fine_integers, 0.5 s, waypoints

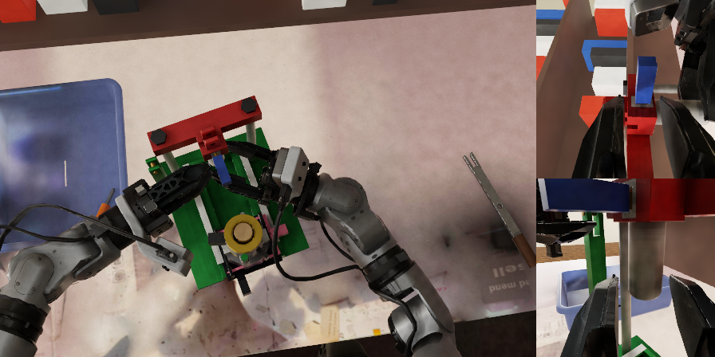R 351 63 148, 36 91 22, 93 -37 0, 34. L 318 81 203, 48 -88 1, -1 -2 -100, 24. Camera 107 22 899, 27 -3 -96, -9 -100 0
35142,6326,14764,-12832,-8715,-16026,3431,31760,8108,20281,-5145,19288,-19620,2364

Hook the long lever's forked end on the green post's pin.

35132,6330,14765,-12827,-8720,-16022,3590,30935,9704,19983,-5198,19400,-19543,2396
